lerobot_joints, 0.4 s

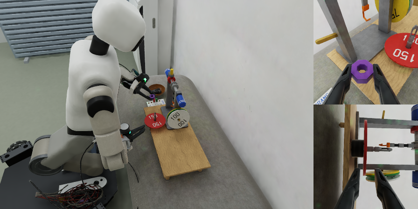R joints -17 -32 87 6 -86 -34 56, 151 -45 91, 87 49 1, -1 -1 100, 16. L joints -9 47 -39 -16 -24 -1 -1, 232 113 141, 68 -65 -35, -72 -68 -14, 26. Camera 41 -712 827, 19 73 -66, 97 -25 0
{"right_j1.pos": -17.0, "right_j2.pos": -31.8, "right_j3.pos": 86.6, "right_j4.pos": 6.0, "right_j5.pos": -85.9, "right_j6.pos": -33.8, "right_j7.pos": 55.8, "right_grip.pos": 34, "left_j1.pos": -9.2, "left_j2.pos": 47.4, "left_j3.pos": -38.7, "left_j4.pos": -15.6, "left_j5.pos": -23.7, "left_j6.pos": -1.5, "left_j7.pos": -1.2, "left_grip.pos": 56}

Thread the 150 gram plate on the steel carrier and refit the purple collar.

{"right_j1.pos": -17.0, "right_j2.pos": -31.8, "right_j3.pos": 86.6, "right_j4.pos": 6.0, "right_j5.pos": -85.9, "right_j6.pos": -33.8, "right_j7.pos": 55.8, "right_grip.pos": 36, "left_j1.pos": -19.4, "left_j2.pos": 35.7, "left_j3.pos": -42.6, "left_j4.pos": -16.9, "left_j5.pos": -23.1, "left_j6.pos": -13.4, "left_j7.pos": 9.8, "left_grip.pos": 0}
